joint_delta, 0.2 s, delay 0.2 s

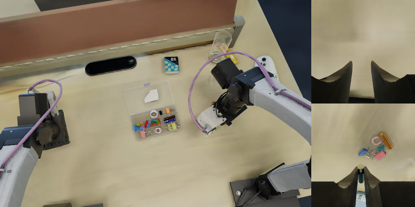R joints 19 89 59 -59 -3 -100, 260 -247 80, -1 5 -100, 87 49 2, 10. L joints -3 70 48 -46 -4 -8, 241 303 109, 39 5 -92, 11 -99 0, 30. Camera 3 43 868, 38 -6 -92, -16 -99 0

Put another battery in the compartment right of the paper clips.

R609593588496497688490 L500500500500500500499
